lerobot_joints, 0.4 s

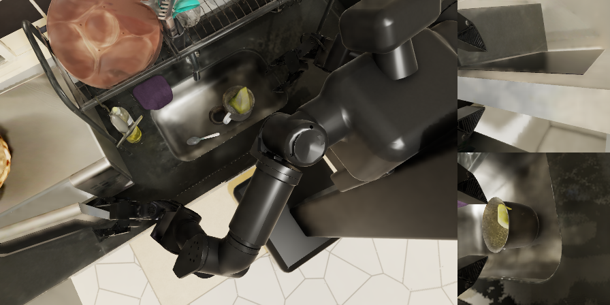R joints 0 -25 35 -117 -157 -43 -54, 310 -1 79, 13 63 -76, -98 20 0, 68. L joints 51 53 7 -86 84 -38 35, 182 774 144, 42 82 -38, 89 -46 0, 73. Camera -89 431 1216, 21 -13 -97, -52 -85 0
{"right_j1.pos": 0.5, "right_j2.pos": -24.7, "right_j3.pos": 35.4, "right_j4.pos": -117.0, "right_j5.pos": -156.7, "right_j6.pos": -43.3, "right_j7.pos": -54.1, "right_grip.pos": 66, "left_j1.pos": 51.1, "left_j2.pos": 53.4, "left_j3.pos": 7.0, "left_j4.pos": -85.6, "left_j5.pos": 84.0, "left_j6.pos": -37.6, "left_j7.pos": 35.2, "left_grip.pos": 71}

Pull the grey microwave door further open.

{"right_j1.pos": 0.5, "right_j2.pos": -24.7, "right_j3.pos": 35.4, "right_j4.pos": -117.0, "right_j5.pos": -156.7, "right_j6.pos": -43.3, "right_j7.pos": -54.1, "right_grip.pos": 66, "left_j1.pos": 53.2, "left_j2.pos": 50.7, "left_j3.pos": 10.5, "left_j4.pos": -82.4, "left_j5.pos": 85.6, "left_j6.pos": -37.2, "left_j7.pos": 29.3, "left_grip.pos": 72}
